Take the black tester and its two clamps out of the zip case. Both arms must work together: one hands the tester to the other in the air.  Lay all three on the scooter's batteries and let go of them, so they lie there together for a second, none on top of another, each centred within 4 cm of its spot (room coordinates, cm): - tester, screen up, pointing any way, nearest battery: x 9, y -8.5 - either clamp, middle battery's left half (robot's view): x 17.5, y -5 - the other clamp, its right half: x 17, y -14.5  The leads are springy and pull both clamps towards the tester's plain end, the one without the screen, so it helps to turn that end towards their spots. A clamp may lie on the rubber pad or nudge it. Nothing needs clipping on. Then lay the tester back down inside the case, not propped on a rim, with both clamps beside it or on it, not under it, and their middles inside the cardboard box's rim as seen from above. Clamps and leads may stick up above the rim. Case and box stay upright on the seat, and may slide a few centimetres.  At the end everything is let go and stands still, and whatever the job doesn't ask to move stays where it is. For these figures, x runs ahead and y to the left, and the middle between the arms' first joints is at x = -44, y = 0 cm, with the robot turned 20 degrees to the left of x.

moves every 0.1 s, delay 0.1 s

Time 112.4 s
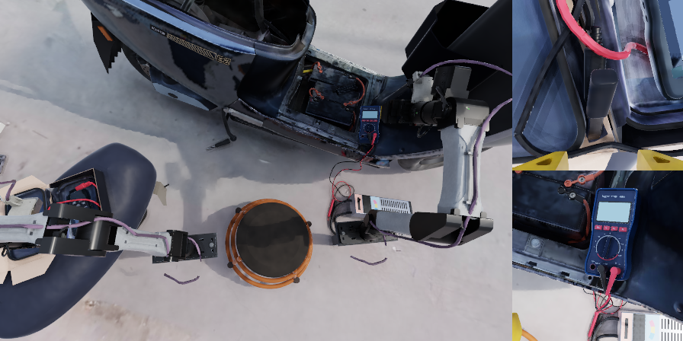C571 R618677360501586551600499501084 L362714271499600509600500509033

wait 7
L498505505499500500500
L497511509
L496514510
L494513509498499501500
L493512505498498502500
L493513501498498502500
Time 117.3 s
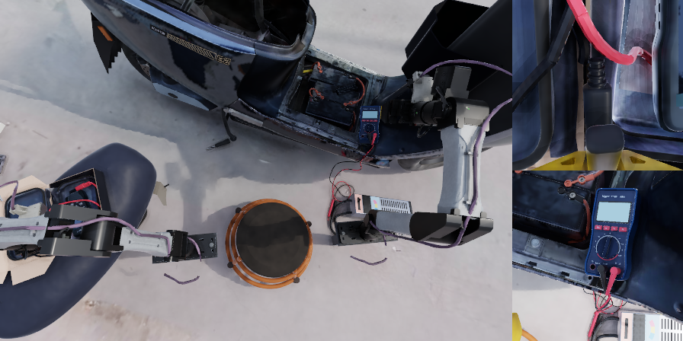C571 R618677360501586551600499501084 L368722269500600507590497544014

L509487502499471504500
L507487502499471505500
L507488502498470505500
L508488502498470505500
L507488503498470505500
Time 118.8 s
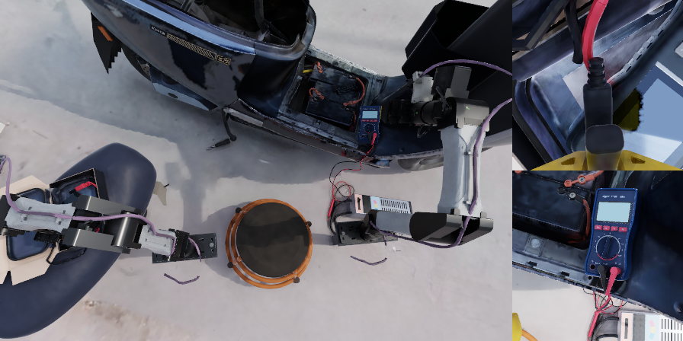C571 R618677360501586551600499501084 L379722279496600501511500599014

L502497500499483504500
L502500498499486504500
L502503499499488503500
L503504499499490503500
L503503499499492503500
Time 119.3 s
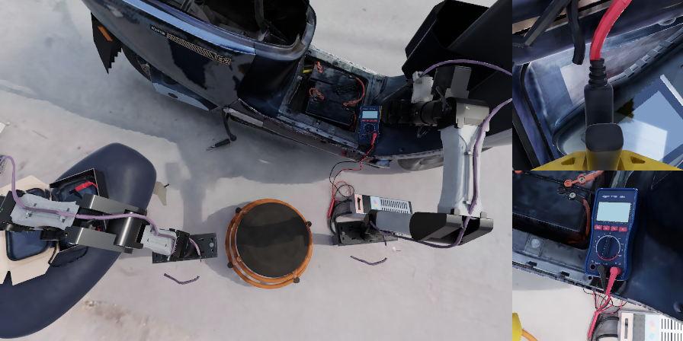C571 R618677360501586551600499501084 L379722280494600499495501600014

L503502499500495502500
L503501499500496502500
L503501498500497501500
L503501498
L503501498
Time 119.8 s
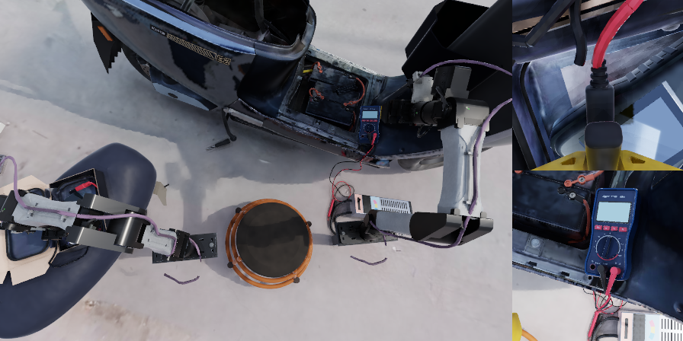C571 R618677360501586551600499501084 L379723281493600499492501600014

L503501498
L503501499
L503501499
L502501499
L502501499
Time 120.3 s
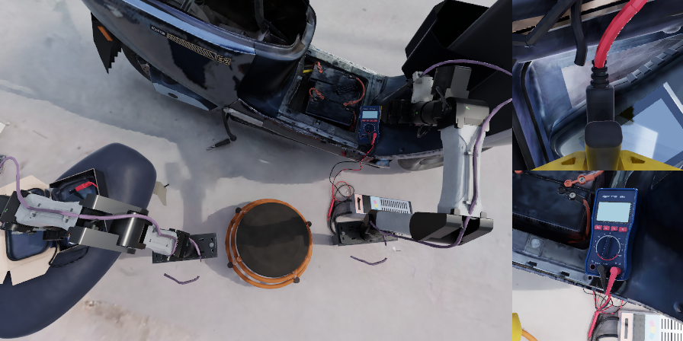C571 R618677360501586551600499501084 L380723280492600499490500600014

L502501499
L503489496499501499500
L504478494
L504469494499508499500
L502462496500515500500
L499460497500522502500
L498460499501526503500
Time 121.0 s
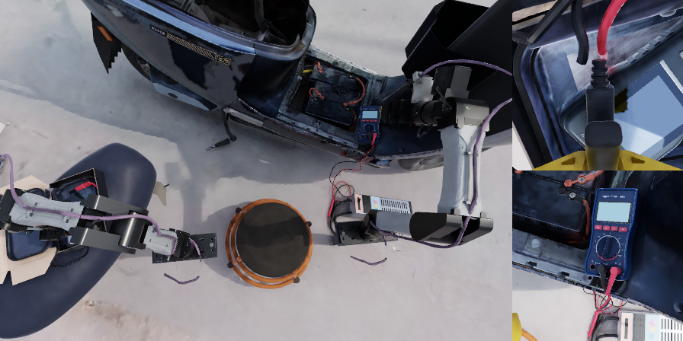C571 R618677360501586551600499501084 L381717279495600498499502600014

L499466501501530502500
L498470502501531503500
L498477503501532502500
L497483504502532502500
L495485505502532502500
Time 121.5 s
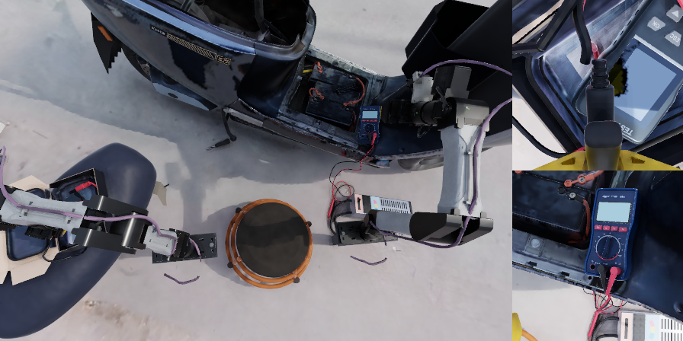C571 R618677360501586551600499501084 L381710279495600499532502595014

L494488506502532502500
L492489507502532503500
L491491507502533502500
L491491508502533502500
L490491508503533502500
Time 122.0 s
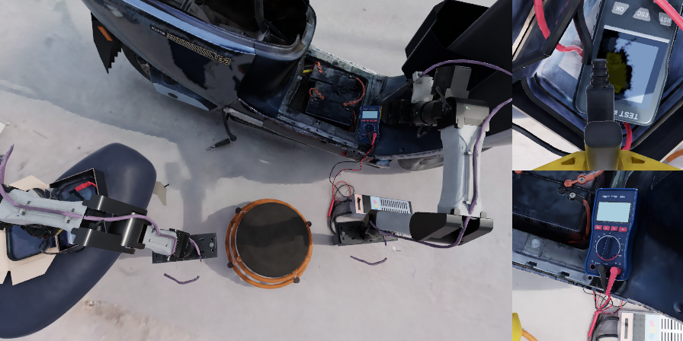C571 R618677360501586551600499501084 L380709280497600501562501578014

L491490508503533503500
L491490509503533503500
L491491509503534503500
L490491509503534503500
L490492510503534503500
